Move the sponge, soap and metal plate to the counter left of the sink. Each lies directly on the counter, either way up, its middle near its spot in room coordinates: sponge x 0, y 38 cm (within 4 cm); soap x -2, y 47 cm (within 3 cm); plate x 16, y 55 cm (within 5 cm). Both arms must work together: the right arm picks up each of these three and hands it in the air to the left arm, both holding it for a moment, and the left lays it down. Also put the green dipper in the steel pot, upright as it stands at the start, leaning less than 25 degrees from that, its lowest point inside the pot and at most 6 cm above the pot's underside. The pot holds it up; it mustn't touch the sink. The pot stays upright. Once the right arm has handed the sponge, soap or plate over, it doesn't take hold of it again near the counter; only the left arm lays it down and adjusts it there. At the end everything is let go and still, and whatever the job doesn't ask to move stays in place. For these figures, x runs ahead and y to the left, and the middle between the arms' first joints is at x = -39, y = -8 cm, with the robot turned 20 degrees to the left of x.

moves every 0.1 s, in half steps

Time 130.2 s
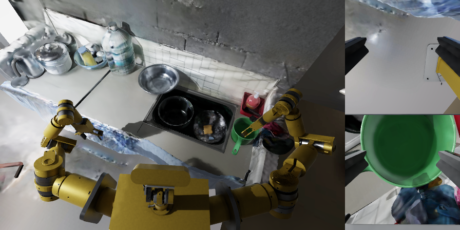C557 R613763389499597523581487557092e658717350 L378784384502600501600498495091e338738360

R494500502500502502500e498500502
R482500507500508504500e488500509
R465500512498516506500e477498519
R443498519499520510500e465494528
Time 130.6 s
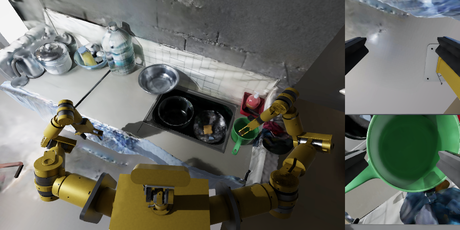C557 R610763390498597523585490552092e656717351 L378784384502600501600498495091e338738360

R429494524499524512500e458490532
R421492526501528510500e450484537
R415490527501532510500e444478539
R415486529502532508500e440472539
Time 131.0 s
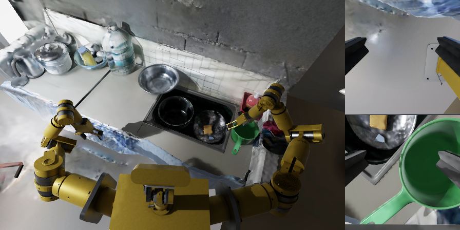C557 R592762396495597523596498528092e646713359 L378784384502600501600498495091e338738360

R419484529504534506500e438464537
R423482528506532504500e438458535
R432480530508530500500e438454532
R444478529512530499500e441454525
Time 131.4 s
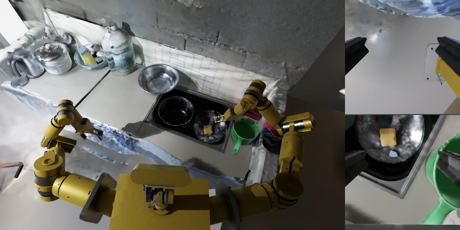C557 R578760402500596528600500502092e634705365 L378784384502600501600498495091e338738360

R454476529512526499500e451458519
R463480526512522499500e459462514
R475482519510516499500e468470510
R487488511506508498500e480480505
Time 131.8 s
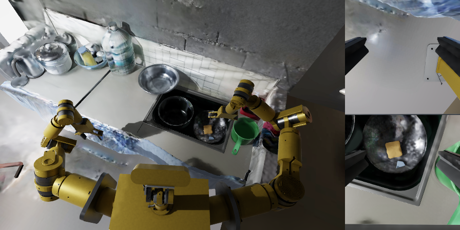C557 R571757406505594534599500487092e627699368 L378784384502600501600498495091e338738360

R494494506e488490503
R496496502
hold
R500496502
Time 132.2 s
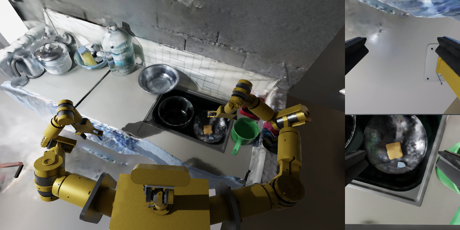C557 R571757406505594535599499487092e626699368 L378784384502600501600498495091e338738360

R500496502
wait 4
R496512504e502506500
R485546515498494502500e506520498
R475588525494488502500e512536495
R476626529492484500500e514548491
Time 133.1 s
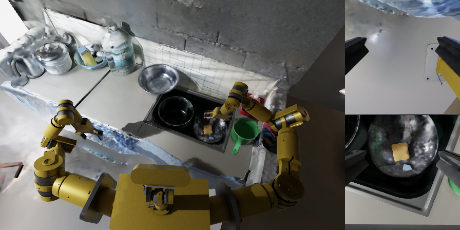C557 R565769411501594534600502493092e627703368 L378784384502600501600498495091e338738360

R484648529492482498500e517554489
R493656524494482498500e519556487
R503646516496484498500e519550485
R510620507498486496500e515540487
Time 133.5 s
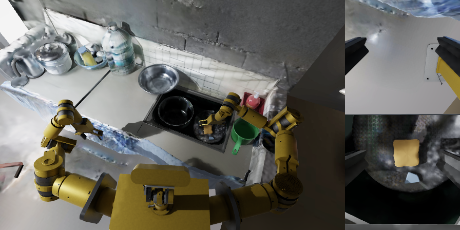C557 R563798417497595531600501506092e630713365 L378784384502600501600498495091e338738360

R512574499498492496500e510524491
R508532498e504510496
R504506500
R500500500
